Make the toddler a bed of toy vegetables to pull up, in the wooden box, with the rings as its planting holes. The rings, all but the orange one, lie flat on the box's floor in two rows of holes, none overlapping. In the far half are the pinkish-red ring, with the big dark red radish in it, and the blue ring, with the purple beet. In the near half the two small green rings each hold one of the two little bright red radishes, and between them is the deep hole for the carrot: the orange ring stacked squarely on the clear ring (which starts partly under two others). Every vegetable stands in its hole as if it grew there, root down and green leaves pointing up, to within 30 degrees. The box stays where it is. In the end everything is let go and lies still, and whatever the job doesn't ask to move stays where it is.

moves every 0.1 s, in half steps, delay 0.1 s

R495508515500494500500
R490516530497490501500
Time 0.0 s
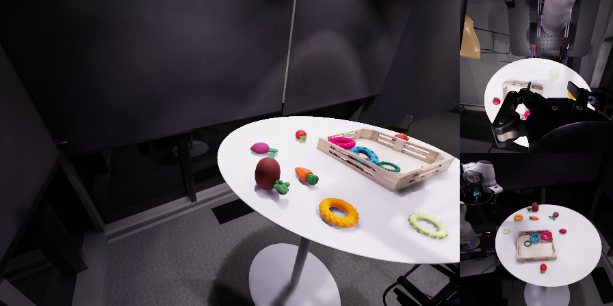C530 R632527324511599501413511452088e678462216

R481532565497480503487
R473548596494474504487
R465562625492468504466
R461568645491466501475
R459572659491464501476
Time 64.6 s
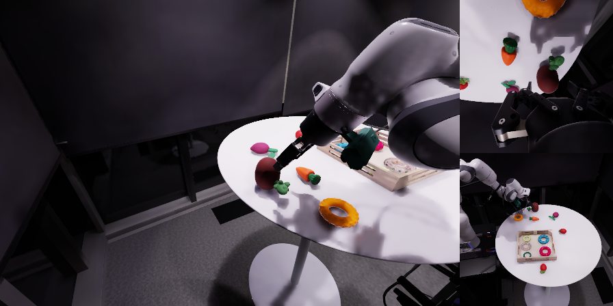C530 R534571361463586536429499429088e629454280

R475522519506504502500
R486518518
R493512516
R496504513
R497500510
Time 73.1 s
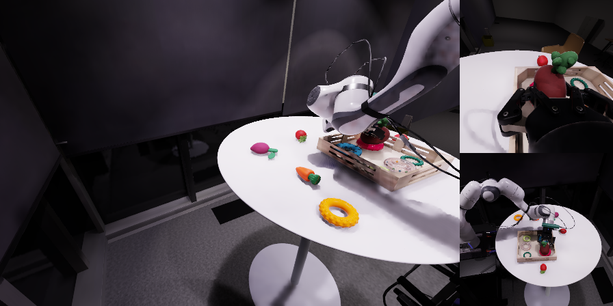C530 R646581425587548512520489403065e623485320

R499492504
R497492501
R498494499
R499496497
R501496498
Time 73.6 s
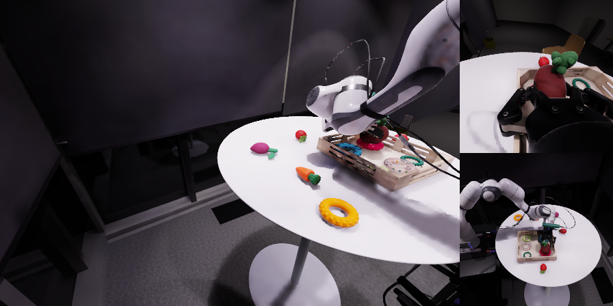C530 R646580426587547513520491402065e622486320

R501498496
R501498496
R501498496
R501498496
R501498496
R501498496
R501498496
R501498496
R501498496
R501498496
R501498496
R503500497
R505504497
R505506497
R505510497
R503510497
R503508497
R503508499500500500524
R503508499500500500524
R503508499500500500524
R503508499500500500516
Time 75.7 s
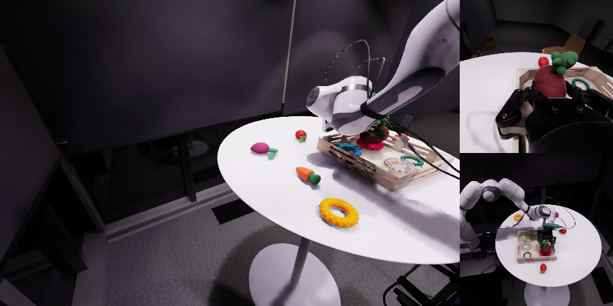C530 R646580426587547513520490402076e622486320

R502506501502500501506
R502504501
R501504503
R499504502
R499502504
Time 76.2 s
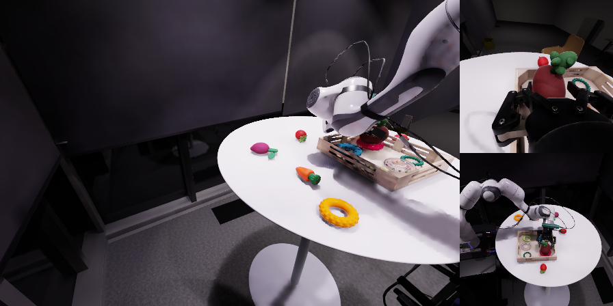C530 R647581426588546513519490402088e622486320

R499502504
R499502504
hold
R479490500
R459480495
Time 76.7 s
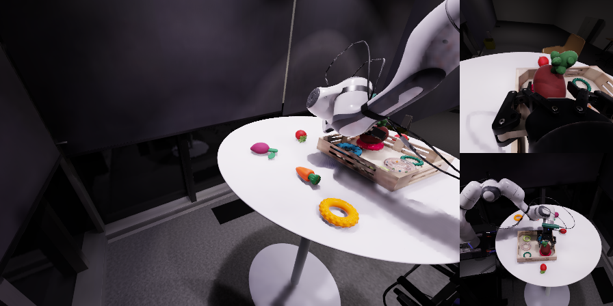C530 R647581426587547513520491402088e622486320

R420458489500498500488
R384436481498498499488
R364428485497484503485
R360432492494472506494
R366448505490454511495
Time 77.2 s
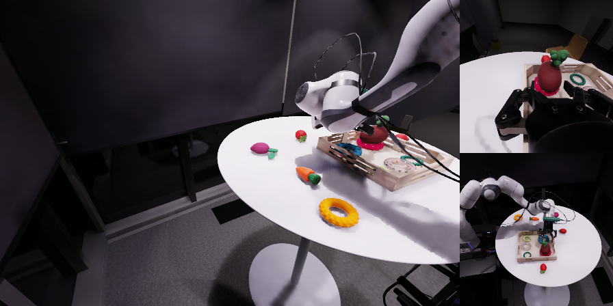C530 R631575426586547520526493404072e619484317

R376462519489440513500
R380478526487430515500
R383486523487426515500
R382494519487424513500
R381500516487424513500
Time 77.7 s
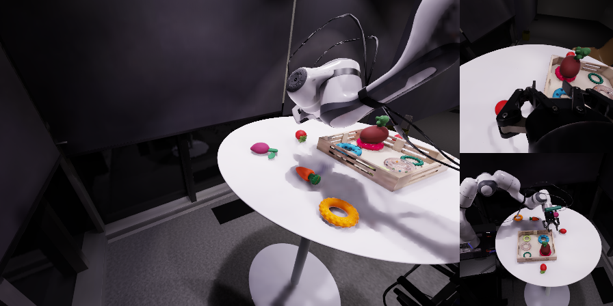C530 R605570433567555550562495422069e619478311

R388514514487428513500
R396528515487432513500
R416540513489442509500
R432550514491452508500
R451548514492462504500
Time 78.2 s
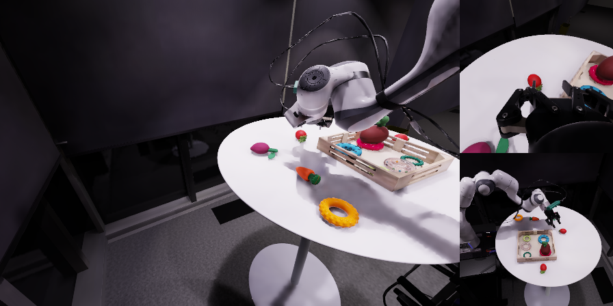C530 R583575437534563570590500456069e622475311

R463546515495470503500
R479536520496480501500
R490526524498488499500
R496512526498492499500
R494502523
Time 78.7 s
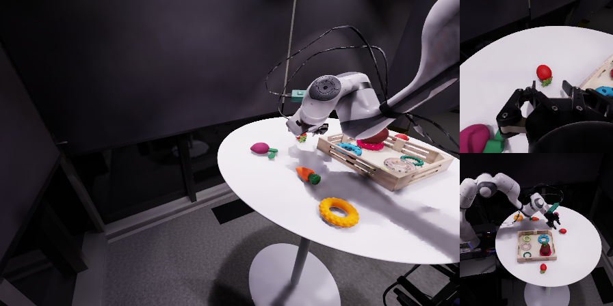C530 R578583438522566572595501470069e622477313

R493498523
R493496521
R492496518
R492496518
R494498517
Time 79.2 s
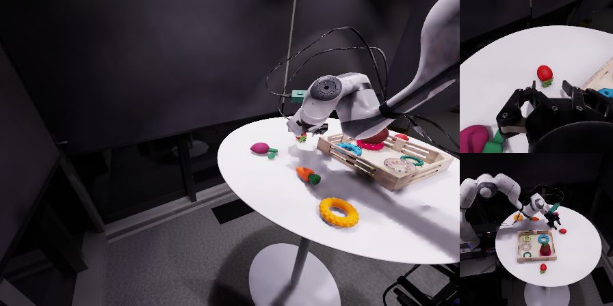C530 R578583439521566572596501472069e623478314

R496500511
R498502506
hold
hold
hold
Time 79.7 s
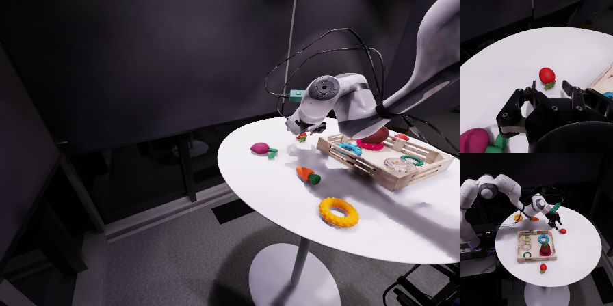C530 R577583441520566572596501473069e623479316

R503498497
R503498497
R503498497
R503498497
R503498497
R503498497
R503498497
R503498497
R503498497
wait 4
R504506508501496498500
R509514518500490500500
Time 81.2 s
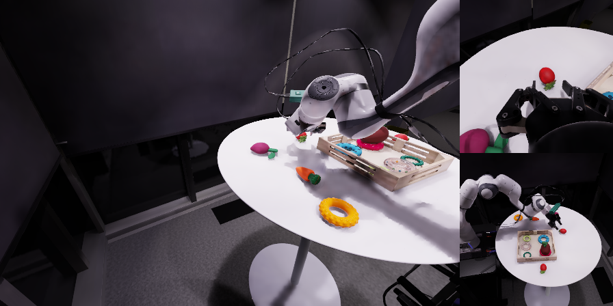C530 R578583441520566572596501472069e623480316

R512524529500488500500
R512534540502488501500
R509538545502488501500
R502538547504490501500
R495532542504492501500
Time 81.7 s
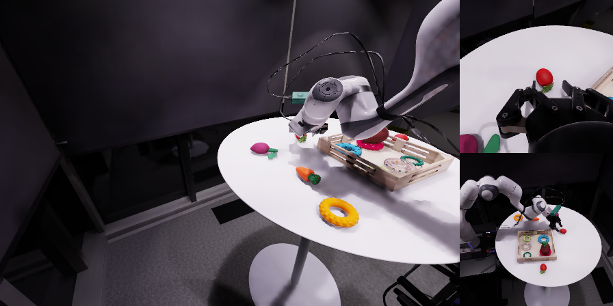C530 R581586444519567572597499475069e624481318

R491528539504492501500
R488522536504492501500
R489520534504492501500
R491516529503492503492
R490514524503494503492
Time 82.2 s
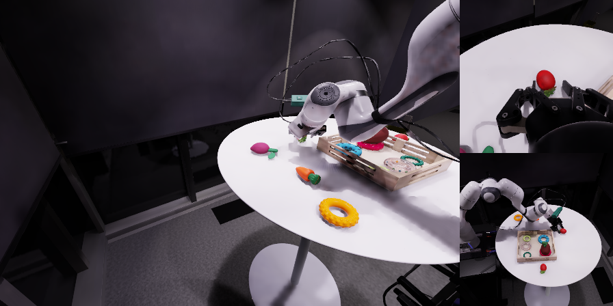C530 R581589447519567572597499475068e623485320

R491512520503494503494
R490512518504494501500
R490512518504494501500
R490512518504494501500
R491510516504494501500
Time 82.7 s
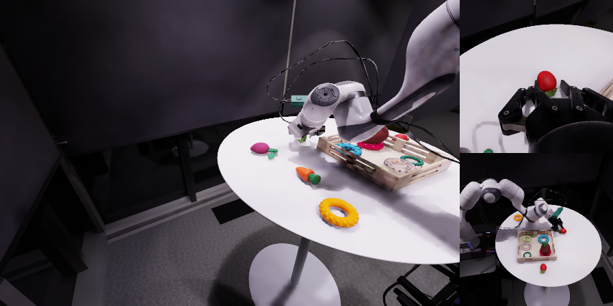C530 R581590448518566573597499476061e623486321

R494506511
R498502508
hold
R498496499501502503460
R499498497499502502460
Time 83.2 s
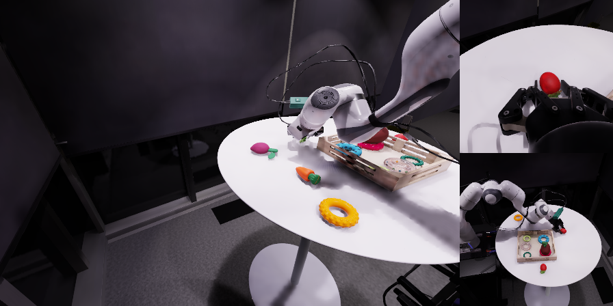C530 R580591450516565574598500479059e623488322

R501498496499502502460
R501500496500500500460
R501500496500500500462
R501500496498500499461
R502500494498500499461
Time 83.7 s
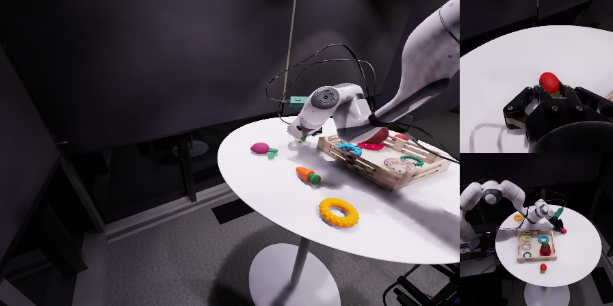C530 R580591451516565574598501478039e623488322

R502500494
R502500494
R502500494
R502500494
R502482494
R502464494
R503440490494504504490
R507424485489506507490
R520420464480514515490
R534422446472522520490
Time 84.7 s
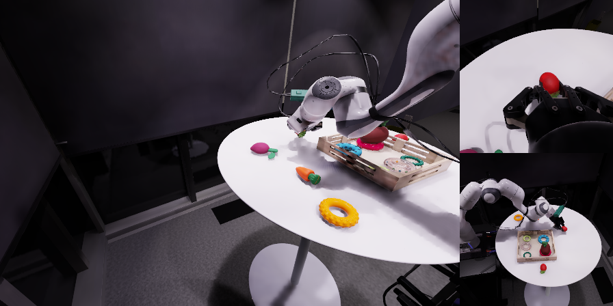C530 R579584451514567573597504477039e625484321

R549434421464528528490
R556442405458530533490
R561456391453532535490
R562464386452532537490
R562476381452534537490
